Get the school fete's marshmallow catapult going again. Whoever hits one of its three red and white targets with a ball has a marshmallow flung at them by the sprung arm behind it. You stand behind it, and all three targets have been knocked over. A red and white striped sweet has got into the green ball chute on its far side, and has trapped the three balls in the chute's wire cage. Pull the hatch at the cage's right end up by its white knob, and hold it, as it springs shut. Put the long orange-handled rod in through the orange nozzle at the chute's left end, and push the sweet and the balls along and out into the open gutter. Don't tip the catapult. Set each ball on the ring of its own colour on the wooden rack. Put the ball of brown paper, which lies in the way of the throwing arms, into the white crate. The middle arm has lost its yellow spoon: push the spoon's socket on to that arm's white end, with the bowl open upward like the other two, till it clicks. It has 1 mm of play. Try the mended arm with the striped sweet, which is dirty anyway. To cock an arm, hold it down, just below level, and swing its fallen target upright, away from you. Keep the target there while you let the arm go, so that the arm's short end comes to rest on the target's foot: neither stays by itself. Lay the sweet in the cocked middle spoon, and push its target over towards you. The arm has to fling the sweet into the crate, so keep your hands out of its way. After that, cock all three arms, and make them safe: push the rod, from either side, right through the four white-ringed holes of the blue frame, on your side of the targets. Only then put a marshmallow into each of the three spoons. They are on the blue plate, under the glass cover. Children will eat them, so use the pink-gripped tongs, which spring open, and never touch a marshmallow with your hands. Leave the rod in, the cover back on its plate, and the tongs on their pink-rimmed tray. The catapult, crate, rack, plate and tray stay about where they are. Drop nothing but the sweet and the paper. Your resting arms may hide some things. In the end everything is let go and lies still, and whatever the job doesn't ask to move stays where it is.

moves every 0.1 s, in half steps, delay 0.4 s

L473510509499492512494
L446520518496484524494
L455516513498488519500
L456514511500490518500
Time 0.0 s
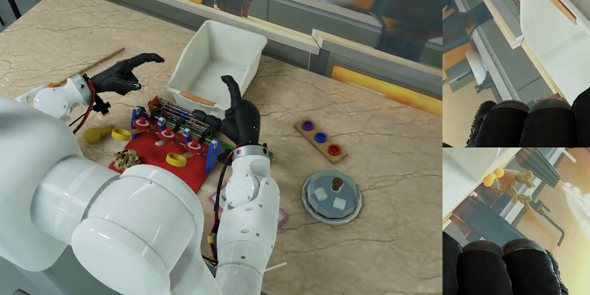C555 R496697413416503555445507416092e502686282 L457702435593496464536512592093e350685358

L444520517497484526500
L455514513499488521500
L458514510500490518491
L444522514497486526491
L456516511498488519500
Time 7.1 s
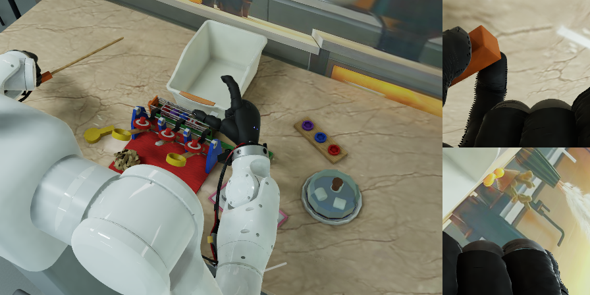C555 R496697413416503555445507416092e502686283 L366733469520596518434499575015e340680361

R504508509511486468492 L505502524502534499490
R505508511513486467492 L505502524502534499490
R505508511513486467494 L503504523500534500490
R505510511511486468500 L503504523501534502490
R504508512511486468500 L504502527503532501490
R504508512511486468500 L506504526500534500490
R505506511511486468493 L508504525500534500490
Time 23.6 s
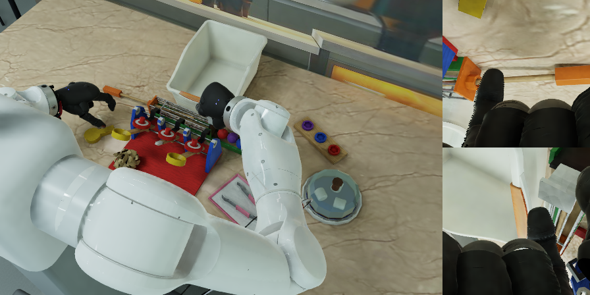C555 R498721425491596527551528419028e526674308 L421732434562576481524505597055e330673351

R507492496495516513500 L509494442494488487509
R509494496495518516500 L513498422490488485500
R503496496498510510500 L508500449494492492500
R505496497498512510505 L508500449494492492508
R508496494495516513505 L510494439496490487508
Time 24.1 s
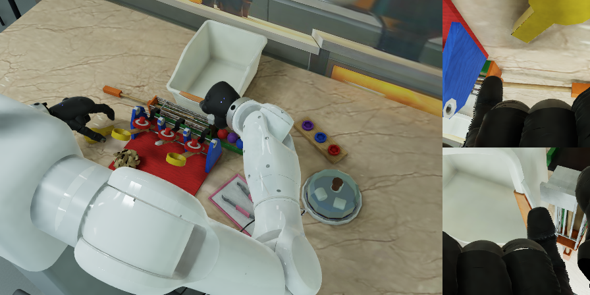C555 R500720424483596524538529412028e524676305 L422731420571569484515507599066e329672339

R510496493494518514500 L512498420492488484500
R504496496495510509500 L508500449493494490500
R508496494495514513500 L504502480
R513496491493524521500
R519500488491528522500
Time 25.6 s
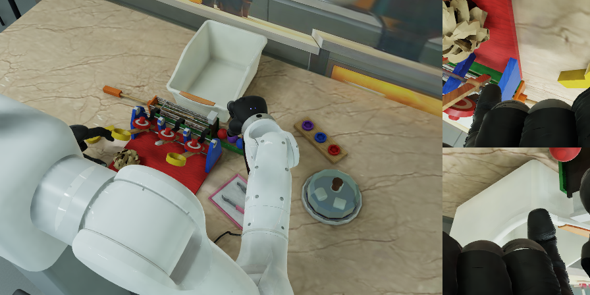C555 R510722417453585525472512405033e514683294 L425731401581557488505514599075e330667323

R505520493497510508500
R506516495496508506500
R504514496498508505500
R507514496498508505500
R504514496496508506500
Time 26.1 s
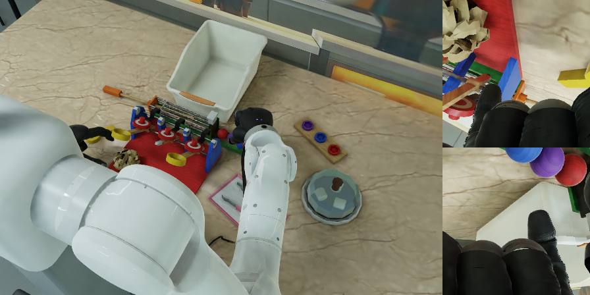C555 R512727414448581528459505409035e510685291 L425731401581557488505514599075e330667323

R504510496497506504500
R501506497
R502502499
hold
hold
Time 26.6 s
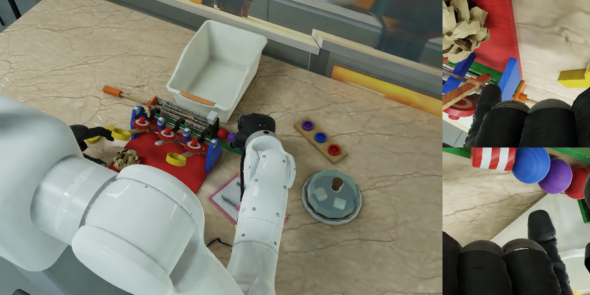C555 R513730413446579529453501412035e508685291 L425731401581557488505514599075e330667323

R512518514 L520512508
R521536525 L538526517500498500500
R514540520 L545530509
R505536511 L541528497
R497528504 L537526493
R496520502 L535524494
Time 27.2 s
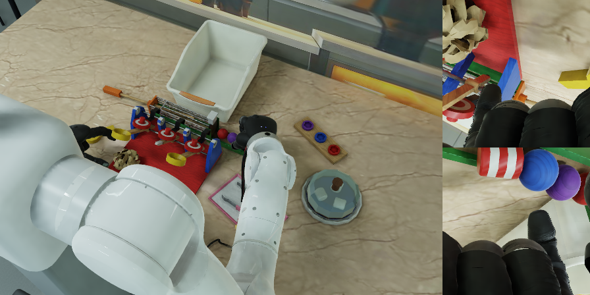C555 R514733415446579530452500412035e508686292 L427732403581557488505513599075e332669324

R497508504500498500479 L529518495
R498502501500498500479 L520512495
R498498501500498500493 L510506497500500500460
R498500501500498500494 L505504497500500500460
R500500500500500500494 L501502497500500500479
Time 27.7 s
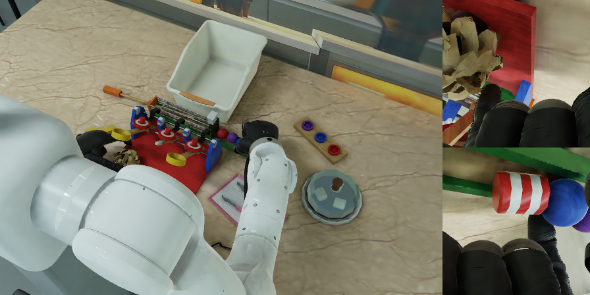C555 R516741416446579530452500412031e507686296 L436739403581557489504514599075e339676325

R500500500500500500504 L501502497500500500480
L501502497500500500480
L501502497498500501480
hold
hold
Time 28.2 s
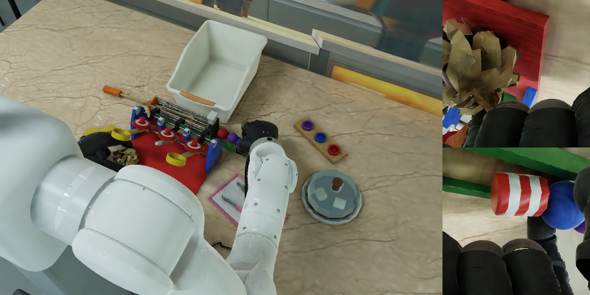C555 R516741417446579529452500412027e508686297 L438740403581557489504513599053e340677326

R502468499
R503440501
R508452503
R533472499502510495500
R557478494501516493500
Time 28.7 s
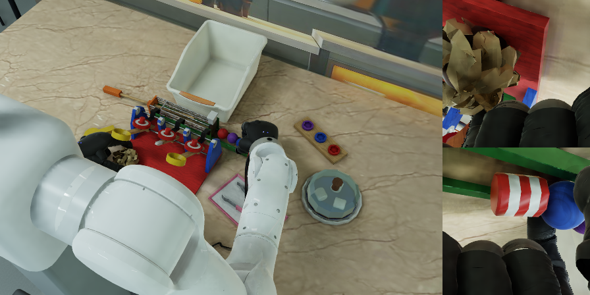C555 R515740416446579529453499412027e508686297 L438740402581557489504514599053e341677326

R568472493501518493500
R572482498501516493500 L496492500
R574490501499512494500 L489482501
R580494503499512494500 L484476504
R552494501500508496500 L488486504
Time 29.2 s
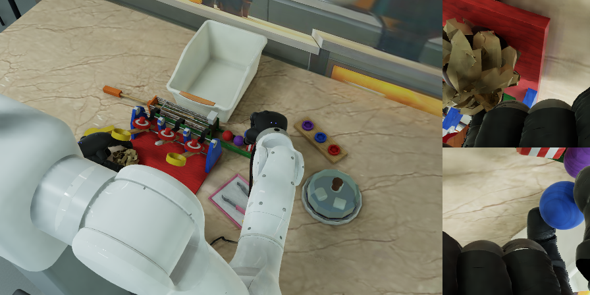C555 R522730416450580533447502415027e510685294 L438740402581557488504514599053e340677326

R550498502500506496500 L479486506
R563502502499508494500 L468480507
R581500502499510494500 L460476509
R550500502500506496500 L476484505
R552500501500506496500 L474486506
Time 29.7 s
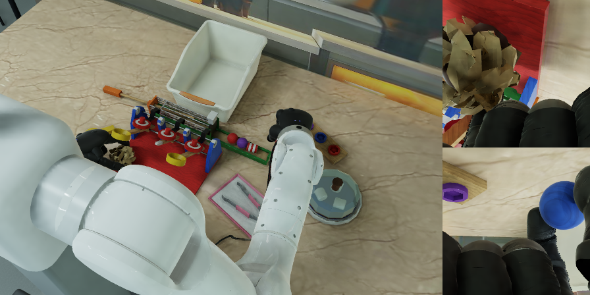C555 R538728416457582537440505420027e513683296 L436736402581557488504514599053e338675325

R565504501498506496500 L470480506
R573504499497506495500 L464478509
R552498501500504496500 L476484505
R542500499501504497500 L488494504
R539502498 L496498502
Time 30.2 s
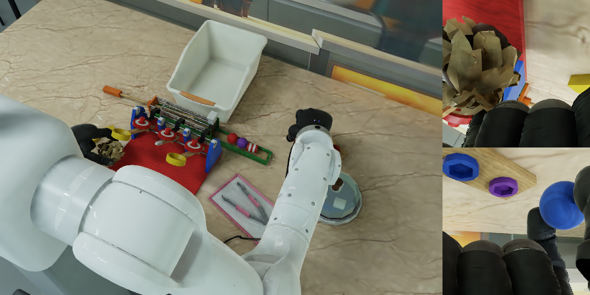C555 R552729417462584539436507424027e517681299 L429732403581557488504514599053e333671324

R538502497498504496500
R532500497
R526502498
R521502498
R518502500
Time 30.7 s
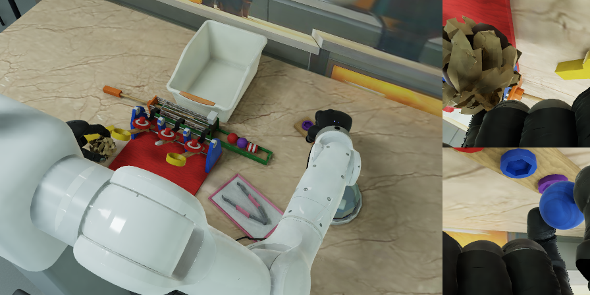C555 R563730417466585540434508425027e520679303 L425730404581557488504514599053e330668324

R518500500499502498500
R517502498
R517502498
R511502499
R504500500
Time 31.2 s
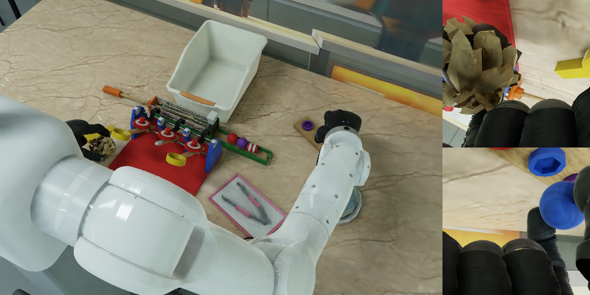C555 R569730416467586540433508426027e522677305 L425729404581557488504514599053e330668324

hold
hold
hold
R500510513496500502500 L496482524502496499490
R499518530492500506500 L495466549501492497490
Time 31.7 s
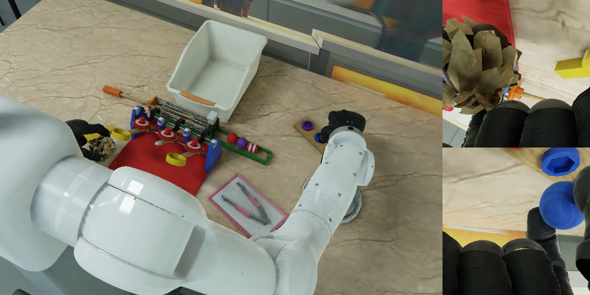C555 R571730416468586540433509427027e523676307 L425729404581557488504514599053e330668324

R495518540491500509500 L494456565501490497490
R495508531496500504500 L497468544501494497490
R496512520497500504500 L507470546503494496490
R498522510 L515470553501492497490
R498526510497500504500 L519460566503490496490
R497518508 L515470544503492496490
R498510505 L527476540503494496490
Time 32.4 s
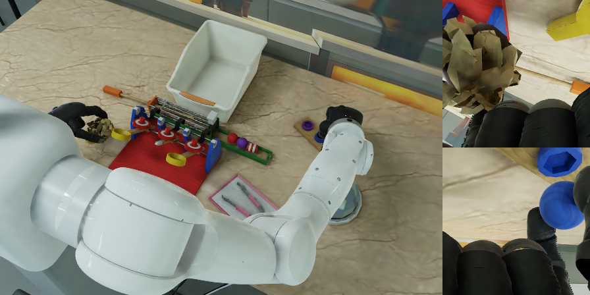C555 R571734422464587535432502426027e523674315 L424722414583556493499514599053e331670327

R499510503 L540480545500494496490
R498512501 L551474553502494495490
R496508502 L536482536
R498502501500500500515 L542488531
R499500503500500500515 L554494533502498499490
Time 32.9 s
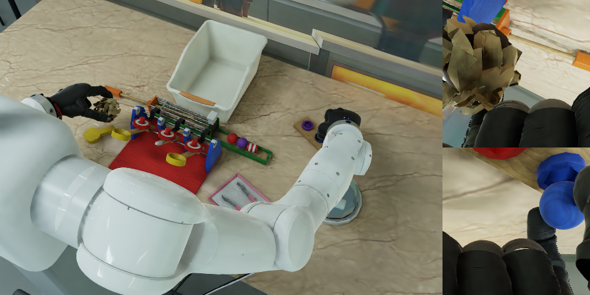C555 R571738423463587534432500426027e523673320 L429716426584554499492514599053e336676333

R499500503500500500506 L568488538504498496490
L547492523
L548496521
L560500526503502501490
L572496529
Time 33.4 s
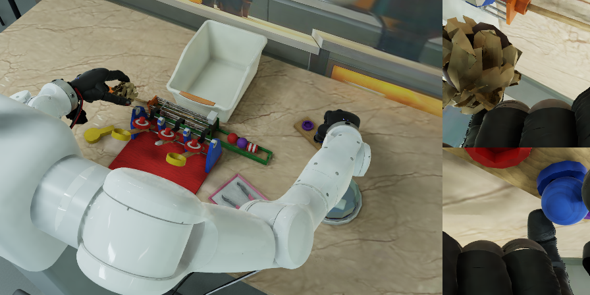C555 R571739423463587534432500426034e523672321 L440712436585552502490513599053e346684342

L548498521504502498490
L550498520504504498490
L561502523504504498490
L574498528505506497490
L549500518
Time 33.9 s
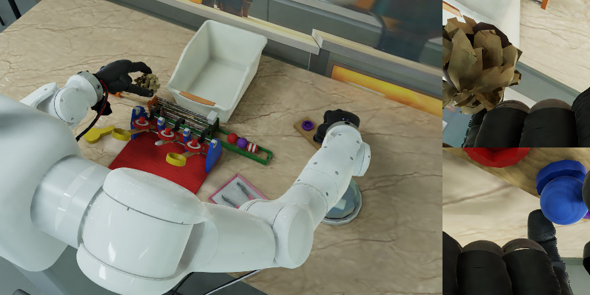C555 R570740424463587534432500426034e522672321 L453712442586551503491510599053e357689351

R493478499 L546498522504506500490
R483454497501498502500 L559500529504510500490
R481440498504498503500 L571496534506510499490
R489462496 L547496523504506500490
R468480494504496503500 L543494528504510500490
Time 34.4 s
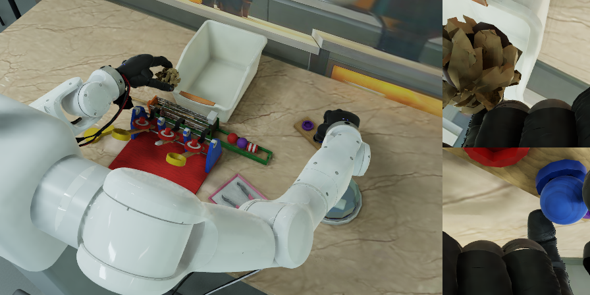C555 R570739424463587534432500426034e522673320 L466712448587550501495508600053e367690358

R444490490505494506500 L551494540507516501490
R434492488504492509500 L558490549509518500490
R457496490503494505500 L539492534506510499490
R455498491502494504500 L517494516
R438500488504494504500 L507500501
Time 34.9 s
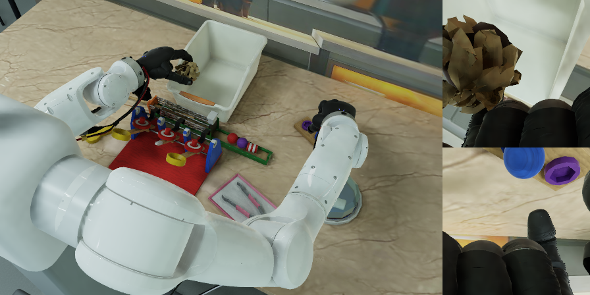C555 R563729424460585535434500425034e522676313 L479712455586550495504503600053e375689368

R428502485504492504500 L505500497
R425506484503492505500 L504500498500502500529
R427508483503492505500 L504498498500500500529
R427508483502492504500 L502500499501500502518
R427510483502492504500
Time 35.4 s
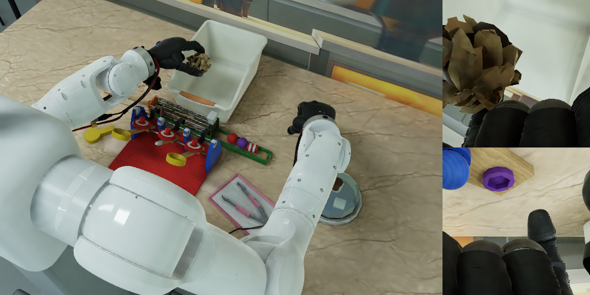C555 R549728422454581535439500421034e518680306 L485711461586550491510500600052e381687375

R424510482501490502500
R426510481501490502500
R423508480501488502500
R425506479500488500500
R427506478500488500500
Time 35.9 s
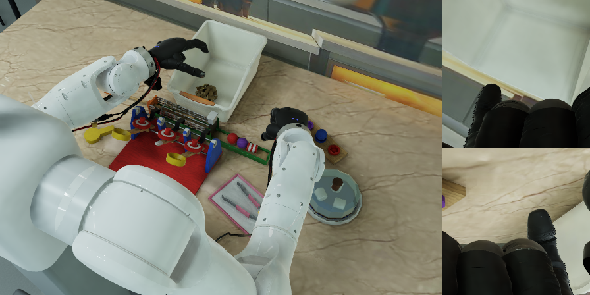C555 R532730418449579534444500417034e512684298 L486711460586550491510500599075e381687375

R455502486500492500500 L473506486498500505500
R483502493 L447512475497502513500
L434516470498502514500
L432512471499500516495
L433510468499500516495
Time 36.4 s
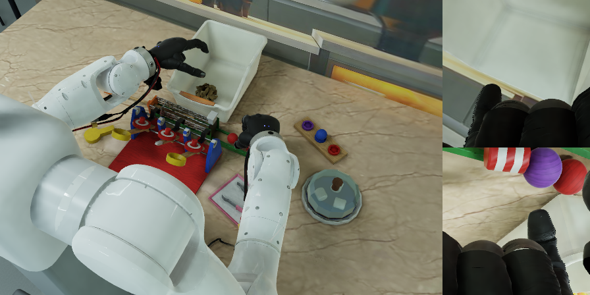C555 R514731413446579529452500412034e509685292 L485711460585551491511500599075e380687375

L433508468501502515500
L431508469501502515500
L431506469500500518500
L433506468500500518500
L435506468501500515495
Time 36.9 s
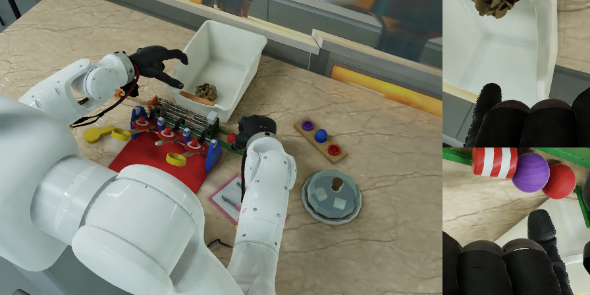C555 R513732413446579529453500412034e508685291 L470714452578562489512503599073e366687370

L431510469502500517495
L433510468502502517500
L434514470504502516500
L432518471504500516500
L433520468502500517500
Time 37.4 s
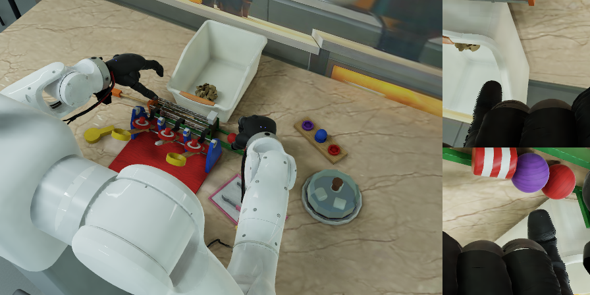C555 R513732413446579529453500412034e508685291 L453716444567573489512504599069e351684366

L434522470504500518495e445466485
L435526472504500518495
L437528471504500516500
L437530473504500516500
L438536475504500516500
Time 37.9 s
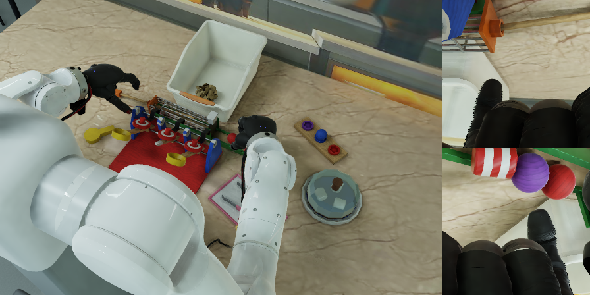C555 R513732413446579529453500412034e508685291 L436719437555583490513503599066e338678361

L444534477504498513500
L463522485502498508500
L471520487501500506500
L473518491504500507500
L472520489502500508500
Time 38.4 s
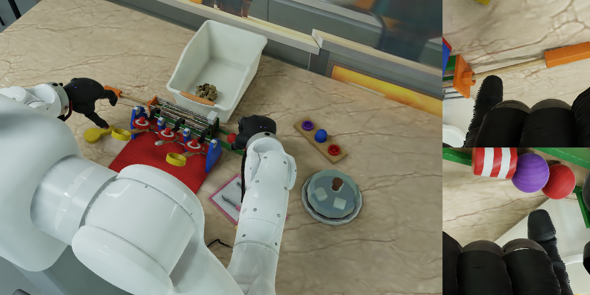C555 R513731413446579529453500412034e508685291 L421727430543590494512501599063e328670357

L478518491
L481514494502498504500
L482512495
L487510495500500504500
L487510495
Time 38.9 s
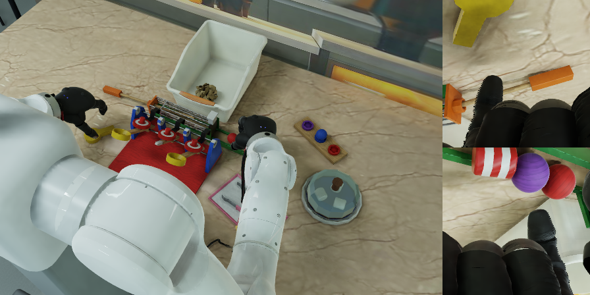C555 R513731413446579529453500412034e508685291 L414732427537593495512500599063e324667354

L487510495
L487510495502500504500
L490506498
L497502499
hold
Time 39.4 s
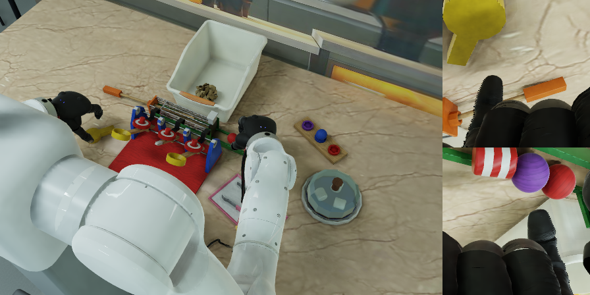C555 R513731413446579529453500412034e508685291 L411734426535594496512500599063e323665353

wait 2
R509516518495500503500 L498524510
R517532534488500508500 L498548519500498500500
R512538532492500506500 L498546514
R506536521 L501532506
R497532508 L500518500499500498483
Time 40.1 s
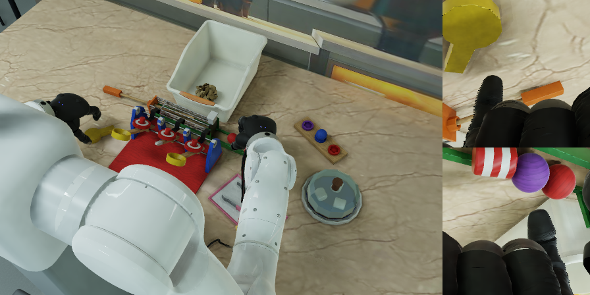C555 R514732413446579528453499412034e508685292 L410736426533594497512499599063e323665353

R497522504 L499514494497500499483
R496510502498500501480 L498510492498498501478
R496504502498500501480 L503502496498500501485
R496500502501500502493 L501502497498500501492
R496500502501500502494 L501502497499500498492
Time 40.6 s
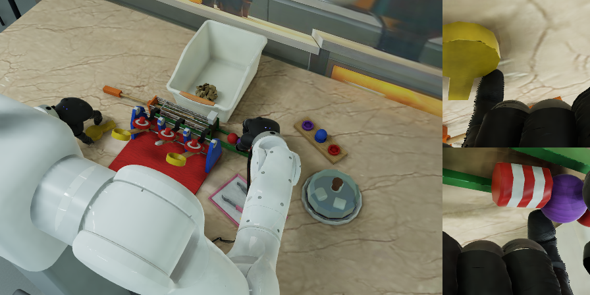C555 R516741418444579525453494412034e509686300 L409743429534594498511498599048e326669353

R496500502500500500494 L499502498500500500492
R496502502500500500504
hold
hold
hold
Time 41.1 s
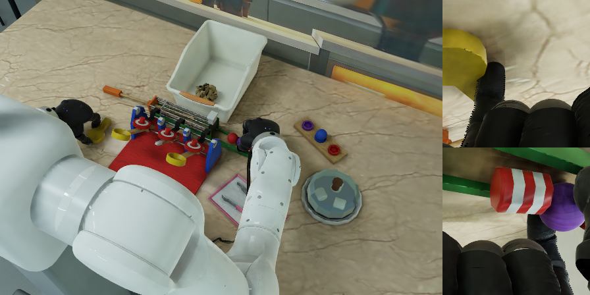C555 R516741418443579525452493412027e509686300 L409744428534594497511499599040e326669353

R500472500 L500466500
R503444501 L500430500
R536444509499504494500 L503416505
R563462514496510488500 L503426505
R568472515498512487500 L504438503
